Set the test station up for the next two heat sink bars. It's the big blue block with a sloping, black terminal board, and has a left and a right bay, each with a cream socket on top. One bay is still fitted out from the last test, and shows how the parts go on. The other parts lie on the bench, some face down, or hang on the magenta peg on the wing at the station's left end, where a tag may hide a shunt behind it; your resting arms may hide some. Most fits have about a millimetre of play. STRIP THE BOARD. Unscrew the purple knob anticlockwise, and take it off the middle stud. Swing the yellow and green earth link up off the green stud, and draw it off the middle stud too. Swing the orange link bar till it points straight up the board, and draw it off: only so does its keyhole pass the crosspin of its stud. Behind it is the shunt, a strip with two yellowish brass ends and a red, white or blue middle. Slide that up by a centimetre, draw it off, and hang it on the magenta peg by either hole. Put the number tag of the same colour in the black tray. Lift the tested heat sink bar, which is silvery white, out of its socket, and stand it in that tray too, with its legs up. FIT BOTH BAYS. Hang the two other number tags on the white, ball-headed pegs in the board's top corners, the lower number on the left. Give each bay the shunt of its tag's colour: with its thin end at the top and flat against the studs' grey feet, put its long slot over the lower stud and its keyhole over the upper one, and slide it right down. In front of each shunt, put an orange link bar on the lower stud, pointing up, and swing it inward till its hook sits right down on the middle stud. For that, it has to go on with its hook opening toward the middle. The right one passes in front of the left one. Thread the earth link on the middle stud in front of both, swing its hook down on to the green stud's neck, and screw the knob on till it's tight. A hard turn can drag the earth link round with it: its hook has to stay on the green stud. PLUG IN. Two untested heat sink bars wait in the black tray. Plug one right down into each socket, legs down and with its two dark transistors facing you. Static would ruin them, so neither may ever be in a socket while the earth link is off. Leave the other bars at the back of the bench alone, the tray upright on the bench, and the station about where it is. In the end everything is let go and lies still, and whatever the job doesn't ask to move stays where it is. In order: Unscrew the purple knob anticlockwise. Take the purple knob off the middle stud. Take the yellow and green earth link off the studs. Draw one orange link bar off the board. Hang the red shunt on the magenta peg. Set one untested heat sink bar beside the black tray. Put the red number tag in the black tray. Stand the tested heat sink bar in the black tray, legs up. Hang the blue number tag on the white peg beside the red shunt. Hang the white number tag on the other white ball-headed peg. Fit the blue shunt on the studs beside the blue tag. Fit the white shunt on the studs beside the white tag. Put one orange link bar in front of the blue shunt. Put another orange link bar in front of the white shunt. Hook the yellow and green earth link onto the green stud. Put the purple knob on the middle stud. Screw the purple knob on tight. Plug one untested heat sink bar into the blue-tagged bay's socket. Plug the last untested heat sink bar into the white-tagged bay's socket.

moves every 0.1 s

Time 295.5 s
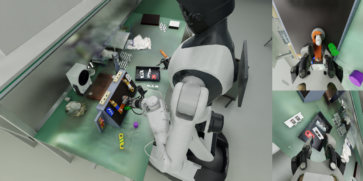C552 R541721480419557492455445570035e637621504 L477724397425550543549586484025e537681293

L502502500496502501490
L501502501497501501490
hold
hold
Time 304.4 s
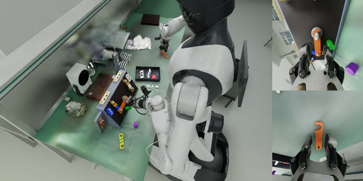C552 R566748569494599510590501544042e597629515 L483721395425551542547586481036e538679291

R500505501e489501500
R501506502
R501506501
R501505500
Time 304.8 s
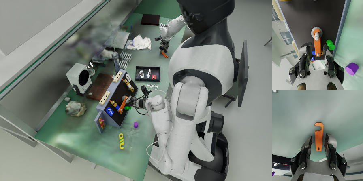C552 R567751569494599510590501544042e595630515 L483721395425551542547586481036e538679291

R500503501
hold
R500501500
R500502500e492499499
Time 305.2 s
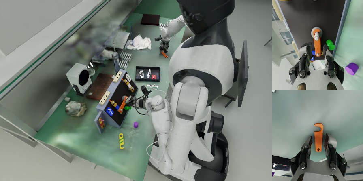C552 R566751569494599510590501544042e594630515 L483721395425551542547586481036e538679291

R500502500e490500499
R500500500500500500500
hold
hold
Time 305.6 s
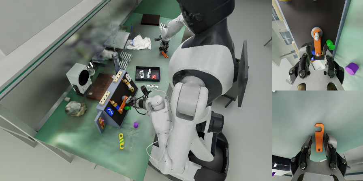C552 R566751569494599510590501543042e592630515 L483721395425551542547586481036e538679291

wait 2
R500499500
R500499500500500500460
R500499501500500500460
R501500501500500499471
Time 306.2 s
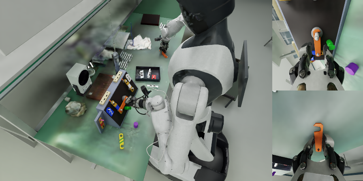C552 R566751569494599510590501543025e592629515 L483721395425551542547586481036e538679290

R501500500500500499476
R500500500500500500476
R500500500500500500476
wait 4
R500497500 L497490498504503493500
R500494500 L494480496508505486500
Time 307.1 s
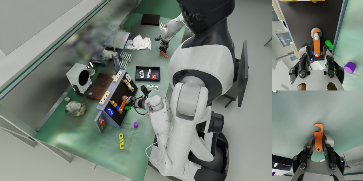C552 R566751569494599510590501543025e593629515 L483720395431555547554582482036e537677288

R500487500 L488470492509504486500
R500482500 L488470490510504487500
R497481500502495507490 L488471487510505487500
R496483498504491513490 L488472483510505487500
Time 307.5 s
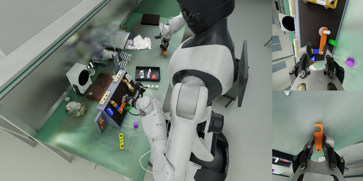C552 R566745569491599511588503547025e597624515 L481710392447561558569571488036e531666278

R496481494504491515490 L488471477510505488500
R492476491504490516490 L488472471510505488500
R488474491503491515490 L489477467508504492500
R487475491503494512490 L491483465506504495500e524456482
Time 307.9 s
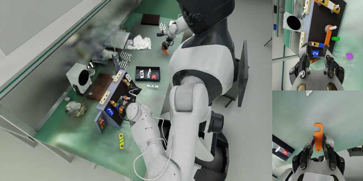C552 R564736565468594514578518560025e614618513 L477698381462559572580560493036e527635265

R489474492504494510490 L499487466506506494500e558503486
R495484494502496506490 L495490470505501495500e553513490
R496486492502496506490 L490494465503498500500
R491481486503494508490 L496492467504502502500
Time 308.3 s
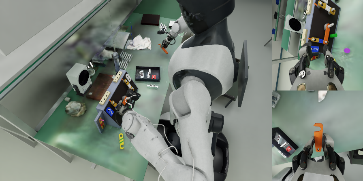C552 R561729562456589515570524567025e615610511 L477694370470554578582557492036e544636262

R490478483504494508490 L494493461503501502500
R493485488503496506490 L494495472
R492489483502496506490e505489495 L496497472501499504500
R487487477503495507490 L498496468501501508500
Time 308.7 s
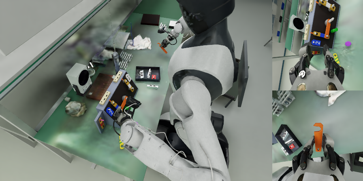C552 R557722555446583516563527573025e615604509 L476691359469550580578562491036e556637262

R483485471503494509490 L497498461500501508500
R489490481503496506490 L497499473500500505500
R490492479502497505490 L498501487
R485489474503496506490 L499500497
